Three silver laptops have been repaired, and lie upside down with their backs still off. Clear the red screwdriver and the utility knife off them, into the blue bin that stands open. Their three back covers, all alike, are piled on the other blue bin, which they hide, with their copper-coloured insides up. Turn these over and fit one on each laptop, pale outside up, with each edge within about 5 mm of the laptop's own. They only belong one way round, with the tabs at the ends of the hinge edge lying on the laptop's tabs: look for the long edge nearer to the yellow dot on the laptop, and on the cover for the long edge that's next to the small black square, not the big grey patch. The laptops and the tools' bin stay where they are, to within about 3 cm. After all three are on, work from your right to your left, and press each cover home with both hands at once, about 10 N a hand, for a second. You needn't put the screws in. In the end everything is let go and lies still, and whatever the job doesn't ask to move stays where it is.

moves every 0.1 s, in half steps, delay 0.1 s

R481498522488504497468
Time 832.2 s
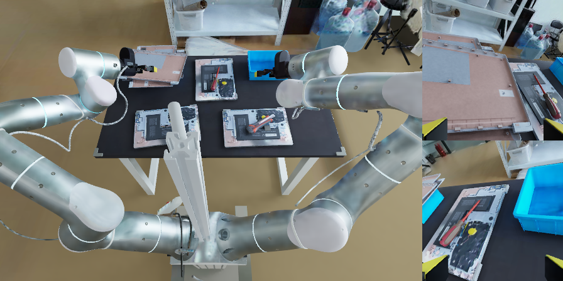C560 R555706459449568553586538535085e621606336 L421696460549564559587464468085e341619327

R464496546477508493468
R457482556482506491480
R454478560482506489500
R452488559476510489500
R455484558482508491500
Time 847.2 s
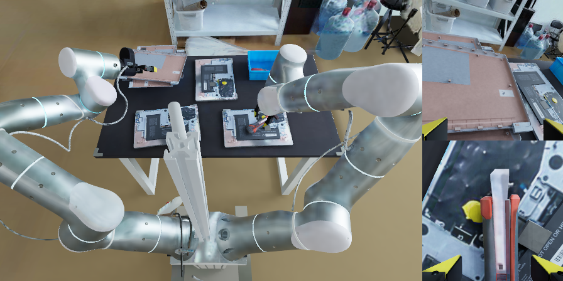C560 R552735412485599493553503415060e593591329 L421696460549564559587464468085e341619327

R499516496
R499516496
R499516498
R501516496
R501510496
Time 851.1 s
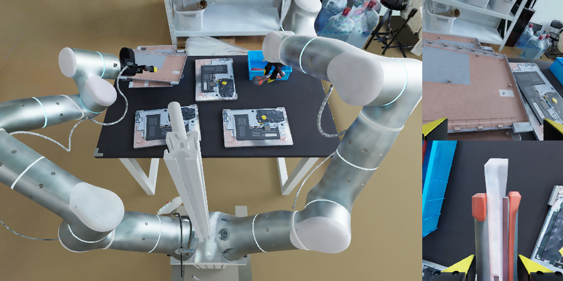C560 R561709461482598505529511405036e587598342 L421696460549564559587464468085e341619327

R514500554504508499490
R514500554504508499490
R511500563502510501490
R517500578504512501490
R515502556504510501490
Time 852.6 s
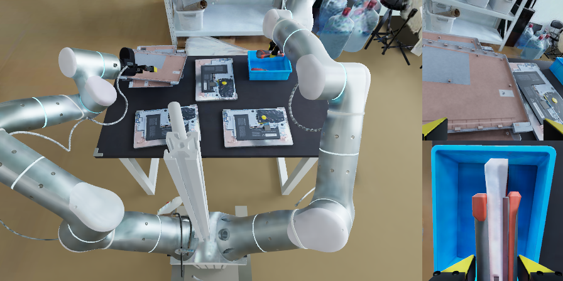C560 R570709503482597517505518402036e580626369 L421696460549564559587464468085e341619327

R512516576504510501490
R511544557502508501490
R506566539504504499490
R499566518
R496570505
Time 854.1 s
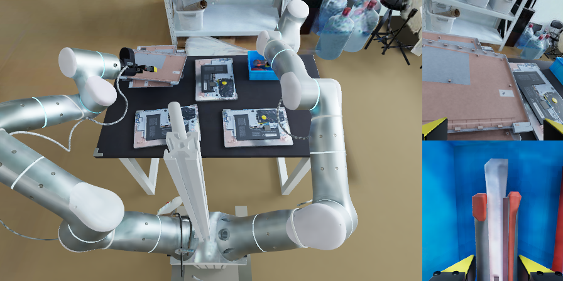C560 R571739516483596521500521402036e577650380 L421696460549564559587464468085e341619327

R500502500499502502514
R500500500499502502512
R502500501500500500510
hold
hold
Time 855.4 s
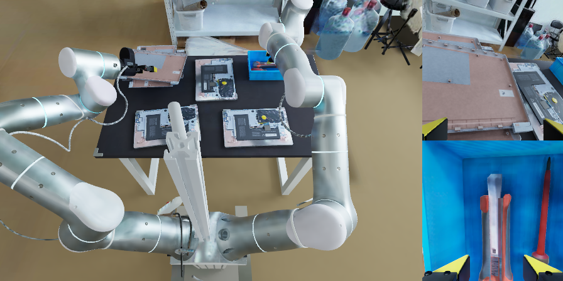C560 R572724515483597519500519402046e578644378 L421696460549564559587464468085e341619327

R502382501
R501422504
R498460506
R498494499
hold
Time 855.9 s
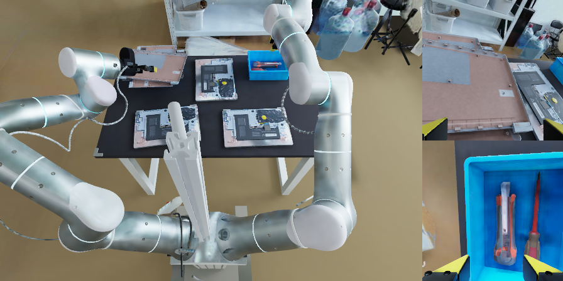C560 R572709515483596521500521402046e579638375 L421696460549564559587464468085e341619327

hold
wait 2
R498496499
R498496499
hold
hold
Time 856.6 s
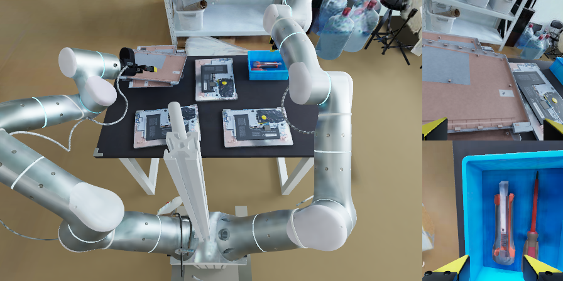C560 R572709514483596520500521402046e579637375 L421696460549564559587464468085e341619327

hold
R474506489505492504509 L495498496
R446512476510482507509 L488498490
R438520462508480509506 L484498489
R433520458508478509500 L484496489
R433520458510478509500 L486496490
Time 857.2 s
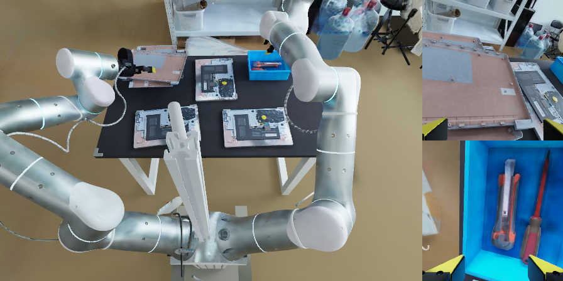C560 R562711511475593527512530405055e580629371 L419696459548564559587464468085e340619325

R434520461510480509500 L486496490
R433520458510480509500 L486496490
R431518458510480509500 L485496487
R431518458510480509500 L484496489
R428516459512480510500 L486496490
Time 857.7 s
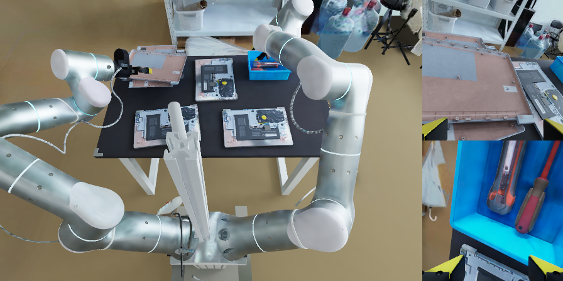C560 R547714504464587532525543413055e582621366 L415695456548564559587464468085e339618321

R429516457512480510500 L486496490
R427516456512482510500 L487496488
R425514456512482510500 L485498487
R423514455514482510500 L487498488
R425514456514484510500 L486496490
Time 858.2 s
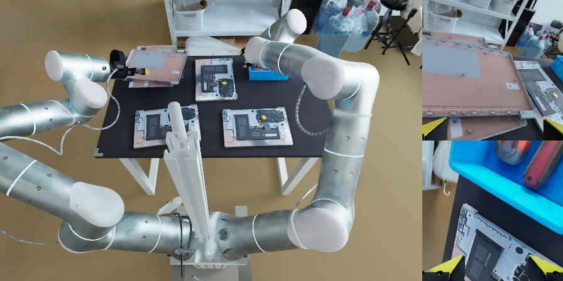C560 R530716496452579538534557425055e585619363 L412695454548564559587464468085e337617318

R453516468506490508500 L491496493
R455516468506490508500 L491496493
R448508471514488508500 L490498491
R431514458516486511500 L487498488
R449514467508492509500 L490498491
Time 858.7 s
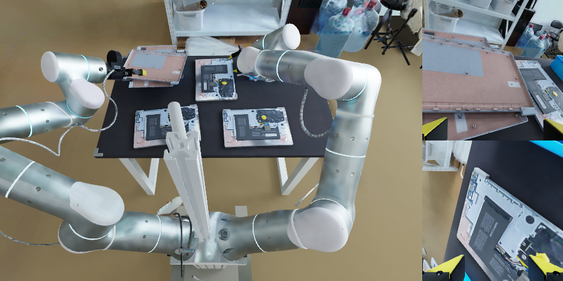C560 R516717489442570542537569437055e588619363 L409694452548564559587464468085e337616315

R451516467506492508500 L491498493
R445510468514490510500 L490496491
R429514457515488513500 L486496490
R450518465506492508500 L490498493
R449516467508494509500 L490498493
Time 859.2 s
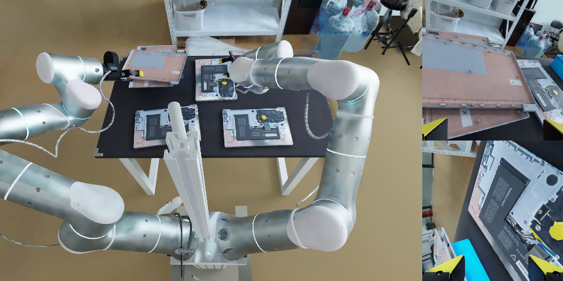C560 R504719481434561544536577447055e591624366 L407693450548564559588464468085e336615312

R442506469516494511500 L490498491
R426514454515490515500 L487496488
R446516464507492510500 L492498491
R449514467507496510500 L492498491
R444504470516496511500 L490496491
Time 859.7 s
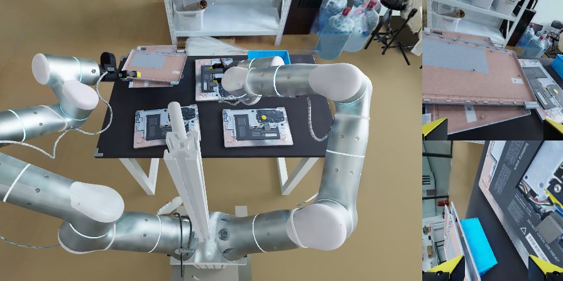C560 R493718476428549550532587461055e594632370 L405693449549564559587464468085e336614309

R424510453517494515500 L486496490
R446516464507494510500 L490496493
R448516464507496512500 L491498493
R444502470517498513500 L490498491
R428508455514498516500 L486498490
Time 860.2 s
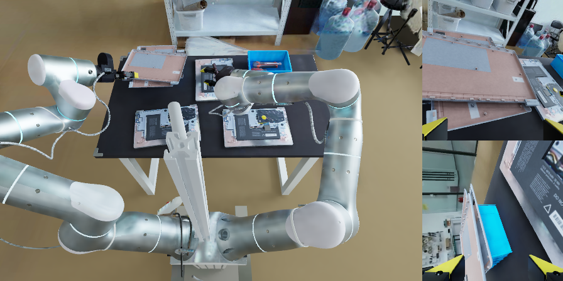C560 R480716470423533555525594477055e596646375 L402692447549564559587464468085e336613306

R420514452514498516500 L485496487
R418512458516498517500 L485496487
R425514462512500516500 L487496488
R430518484505500512500 L485496487
R427512506502498509500 L483496485
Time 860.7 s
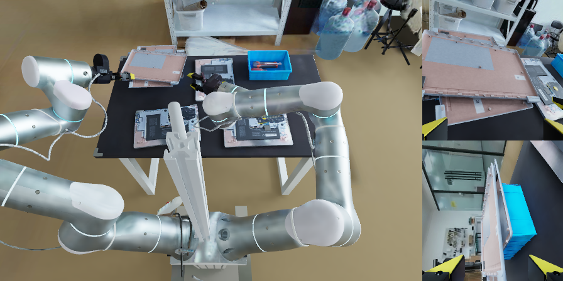C560 R463717462420517558514599490055e592665381 L398692444549564559587464468085e337611303

R455504512 L486496490
R462504518 L488496490
R462502525 L488496490
R461500526 L488496490
R475500516 L493498494
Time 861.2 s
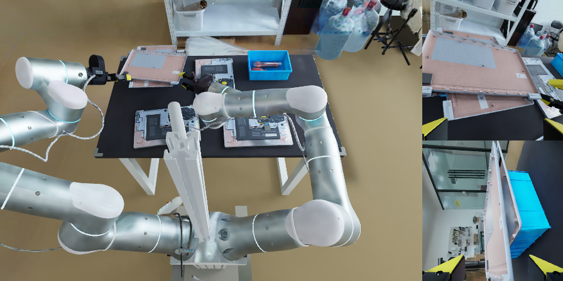C560 R453717467420515558511599491055e583671383 L395691442548564559587464468085e337609299

R480502513 L495498495
R481502515 L494500492
R479502515 L493498494
R482502512 L495498495
R485502508 L497498497
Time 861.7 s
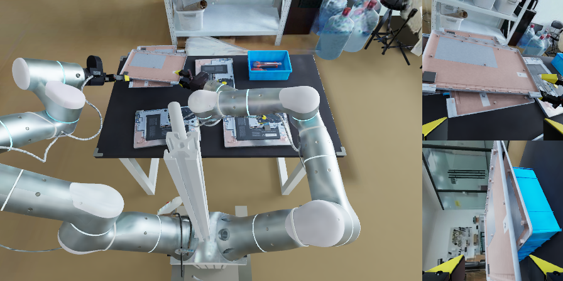C560 R449717470420515558511599491055e578672383 L394690441548564559587464468085e338608297

R488502507 L497500497
R490502507 L497500497
R488502507 L497500495
R488502507 L497500495
R491502504 L499500498
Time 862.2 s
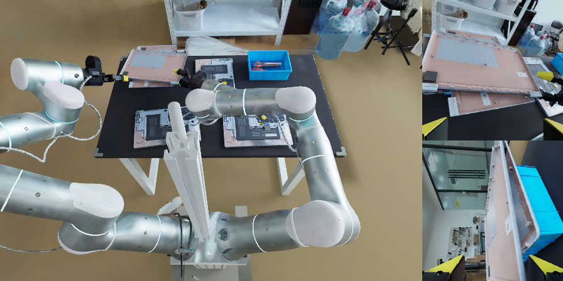C560 R447717472420515558511599491055e575672383 L393690440548564559587464468085e338608297

R495502503
hold
hold
hold
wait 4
R500492500502500501460
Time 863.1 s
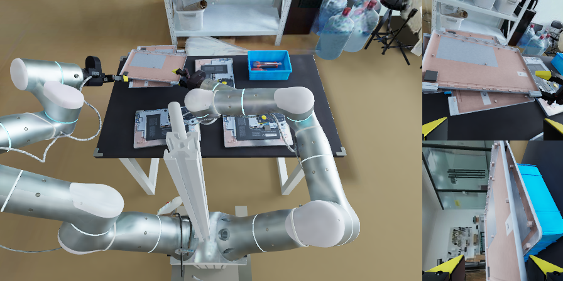C560 R446717472420515558512599491055e574672383 L393690440549564559587464468085e338607296

R500486500502500501460
R501476498500500500460
R501464498500502500477
R500456500502500501491
R500456500502500501492
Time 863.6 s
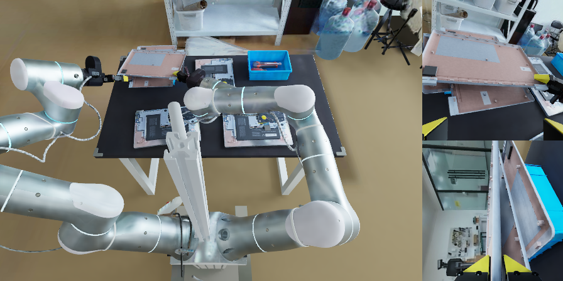C560 R446712472420514558511599491008e574664381 L393690440549564559587464468085e338607296

R516426496494500498492
R526392491487498496492
R541356487483498495492
R558348487479498494492
R571356485477498492492
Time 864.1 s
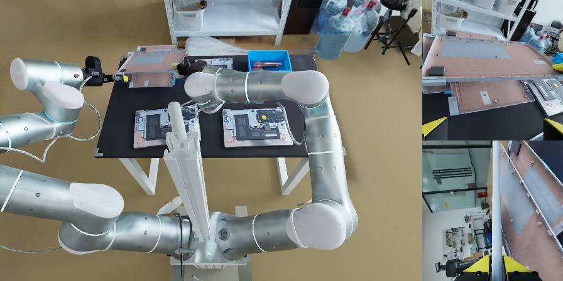C560 R451695467419527551513595470008e576637372 L393690440549564559587464468085e338607296

R580360487476500491492
R583370486472502488493
R583374484472504488493
R584378482473506486493
R585384480472506488493
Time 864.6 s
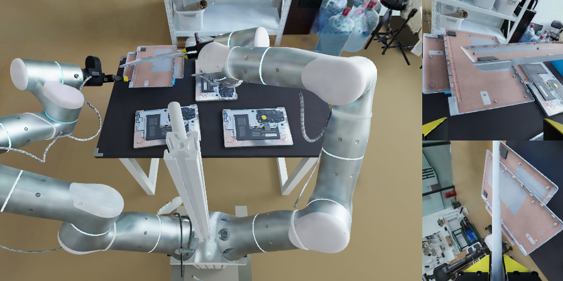C560 R466670460422549538520578441008e579603347 L393690440549564559587464468085e338607296

R583390480472508488493
R583394480470510487493
R581402477470510487493
R581402477472512490493
R578418481476514491493
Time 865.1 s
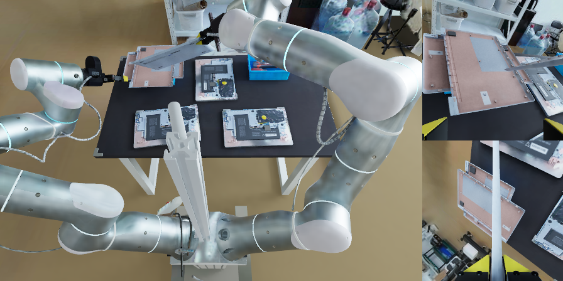C560 R485651451432569524523552418008e585590329 L393690440549564559587464468085e338607296

R571432483477514492493
R554452486483510493493
R556466487483510493493
R564480479477514492493
R554484486483512493493
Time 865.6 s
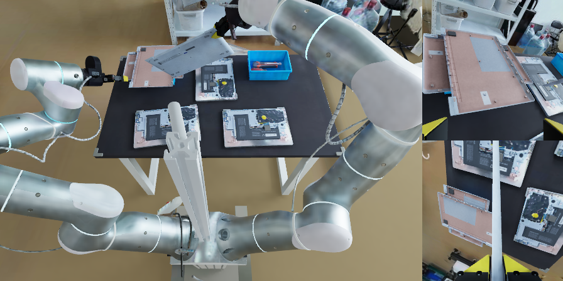C560 R500643445441579515517530406008e590587322 L393690440549564559587464468085e338607296

R554490486485512494493
R562502478479516492493
R557504481483514493493
R561504484485516496493
R565508477481518495493
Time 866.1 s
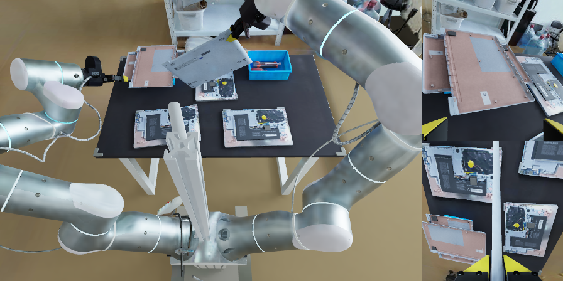C560 R513644441448585509506514401008e595586319 L393690440549564559587464468085e338607296

R560506480483516495493
R561502482484518498493
R566502479482520499493
R562500480484518499493
R565500485482520503493
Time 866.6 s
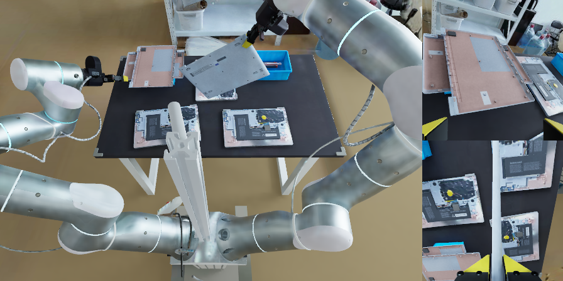C560 R529646436452588503490497401008e602586315 L393690440549564559587464468085e338607296

R568504482480522505493
R558504485484518504493
R560508488483518508493
R563512484478522510493
R550512491483516510493
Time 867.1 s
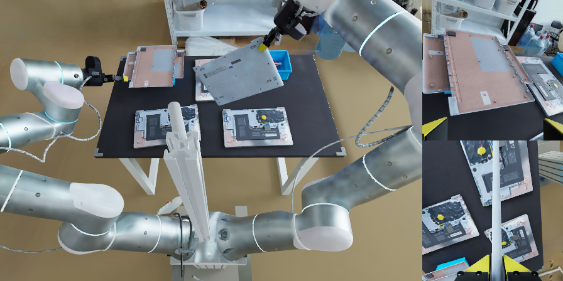C560 R543648431449586496472479406008e610588313 L393690440549564559587464468085e338607296

R552518494482516512493
R555528491475522516493
R566540494470522518493
R569550497468522518493
R564556502466522517493
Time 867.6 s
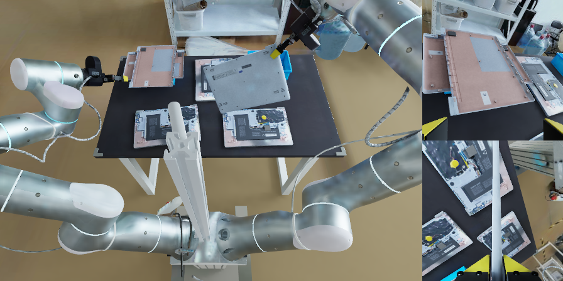C560 R555655429438577487462456419008e617591315 L393690440549564559587464468085e338607296

R558558502466518517493
R555566505467516515493
R552572508467516514493
R537554508478510510493
R535556510479508509493
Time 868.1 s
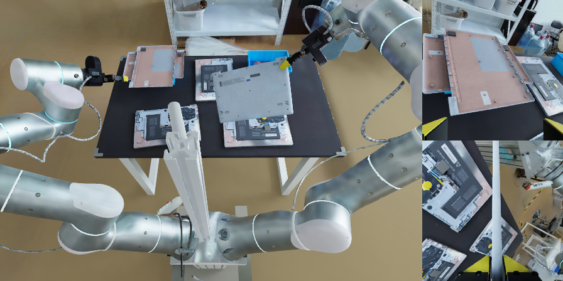C560 R565669428426563476461431439008e618596324 L393690440549564559587464468085e338607296

R527560506472508511493
R527560508475508507493
R531568509476508506493
R527568508473506509493
R523564507475504507493
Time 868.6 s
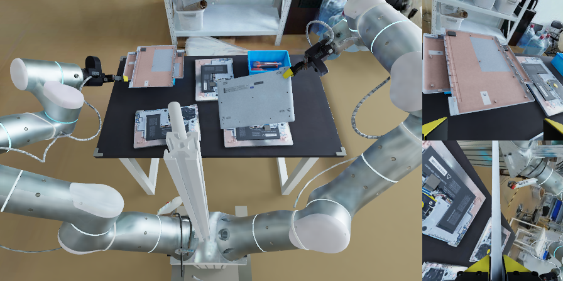C560 R569681428420549466466416457008e616602336 L393690440549564559587464468085e338607296

R526570510473504507493
R524570509471504508493
R522566510476504506493
R524570509474502505493
R521566508471500506493
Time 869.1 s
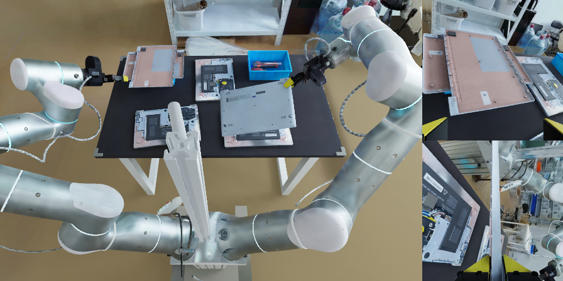C560 R574694428417535458472407478008e615613350 L393690440549564559587464468085e338607296

R518566509476500504493
R516560509482502503493
R509546507487500502493
R507540504489500503493
R505532505491500502493
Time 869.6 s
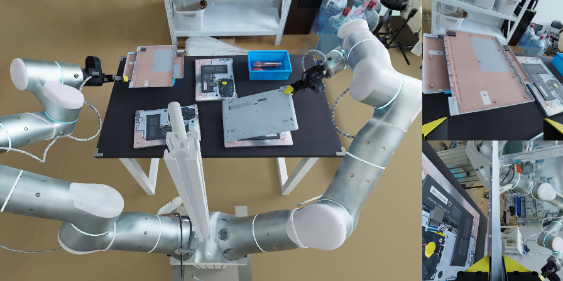C560 R577706430416526452474404493008e615625361 L393690440549564559587464468085e338607296

R505526504493500502493
R503520503
R501516502496500501493
R499514502
R499514502497500503493
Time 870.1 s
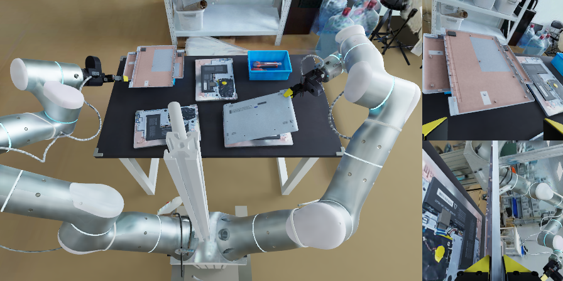C560 R578711430416524451474403498008e615631364 L393690440549564559587464468085e338607296

R502512501495500503493
R504514501
R501508502
hold
hold
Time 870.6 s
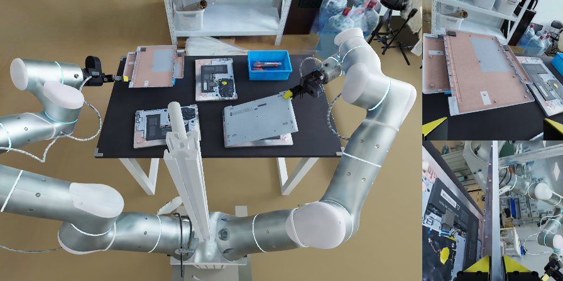C560 R578713430416522450475403500008e615633365 L393690440549564559587464468085e338607296

hold
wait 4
R494504498499498504493
R486506498498498506493
R490510499
R496506499
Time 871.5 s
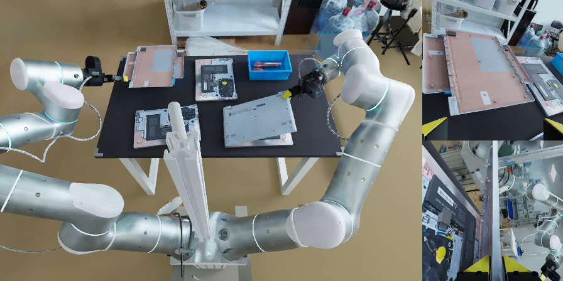C560 R576713430416519450478402500008e615635366 L393690440549564559587464468085e338607296

hold
hold
R506518500503498490514
R511534499505498483507
R509540498506498479508
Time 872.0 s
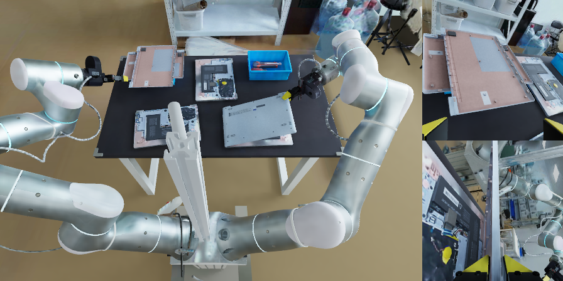C560 R578717430417525450472404498016e614634366 L393690440549564559587464468085e338607296

R505540497505498481500
R505540497504498480506
R507542498504500480505
R505542497506500479508
R505542495506498479506
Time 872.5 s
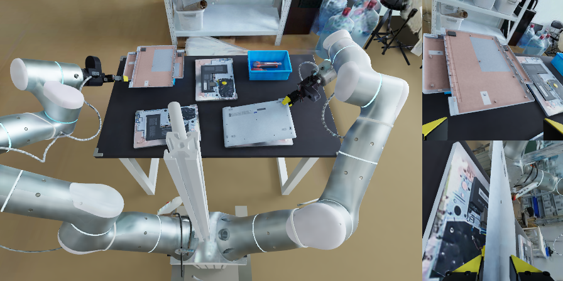C560 R581729431423542452456411493024e608631367 L393690440549564559587464468085e338607296

R497522495501498488523
R493506496499498496520
R499500498500500500511
hold
hold
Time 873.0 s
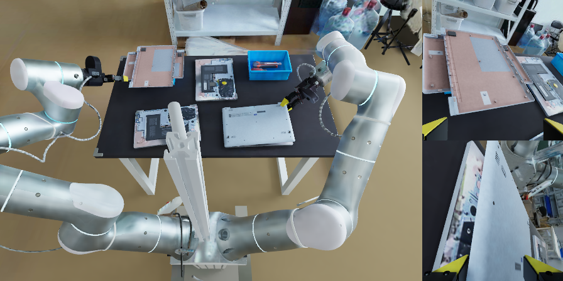C560 R581731430426546451452413492046e606629367 L393690440549564559587464468085e338607296

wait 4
R510504501
R520512502
R520520502
R517528499
R517520499
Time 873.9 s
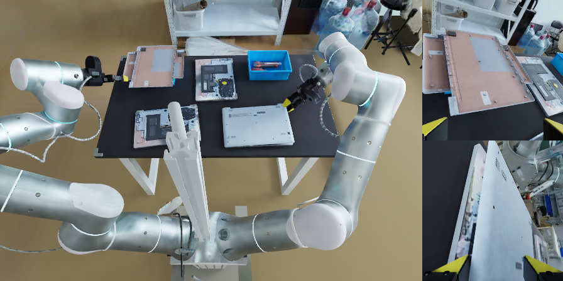C560 R584734430425546452452413491047e607631367 L393690440549564559587464468085e338607296

R523510500
R529492502
R533480501
R529450502
R522428504
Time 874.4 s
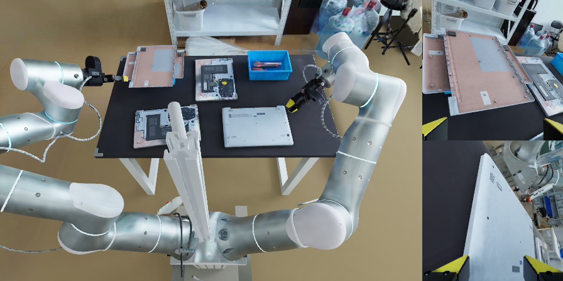C560 R590731430426546451452413492047e609631366 L393690440549564559587464468085e338607296

R517406505
R517394507
R512430508
R507472506
hold
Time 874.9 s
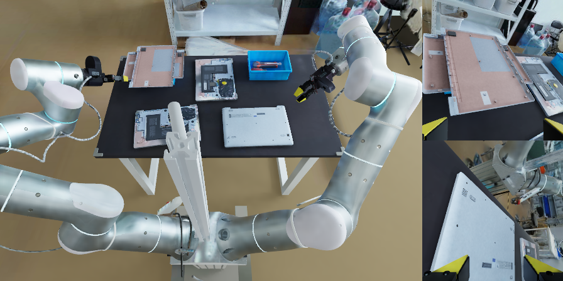C560 R593714431425546452452413491047e612625362 L393690440549564559587464468085e338607296

hold
hold
hold
L528496489492510500471
L556492478485518500471
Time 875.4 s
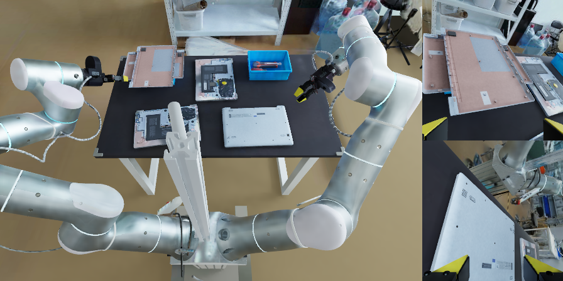C560 R593714431426546452452413491047e612625362 L396691438551566555586462467073e338607296

L557484483487520502483
L557486483486520504500
L561486482486520506500
L561486484486520506500
L563488483485522508500
